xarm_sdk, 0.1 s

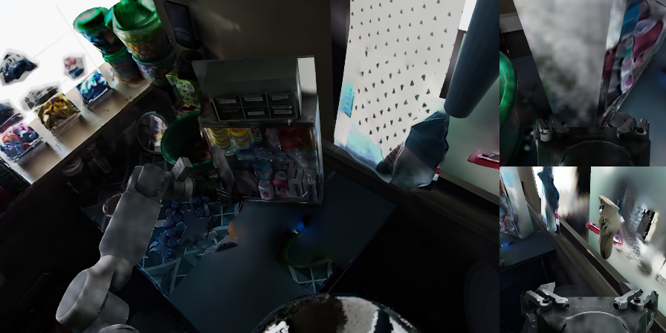R 301 -449 285, 73 34 -59, 42 -91 0, 102. L 639 315 27, 42 -59 -69, -82 -58 0, 82. Camera -5 -3 1038, 57 23 -79, 14 -97 -18
right.set_servo_cartesian([300.6, -448.9, 284.8, 179.9, -53.7, 24.8])
right.set_gripper_position(850)
left.set_servo_cartesian([639.1, 315.4, 27.1, -179.8, -46.7, -55.0])
left.set_gripper_position(684)

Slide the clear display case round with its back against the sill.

left.set_servo_cartesian([646.7, 292.2, 28.3, -180.3, -47.7, -57.7])
left.set_gripper_position(661)
